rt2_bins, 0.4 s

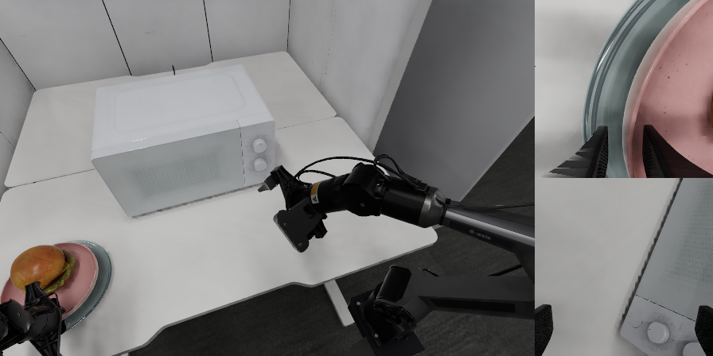R 227 -146 214, 54 39 -75, 65 38 66, 99. L 216 369 29, 33 7 -94, 92 21 34, 23. Camera -103 -9 724, 62 -21 -76, -32 -95 0

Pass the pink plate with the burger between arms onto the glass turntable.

0 128 128 128 128 128 128 1 116 125 163 128 128 128 195
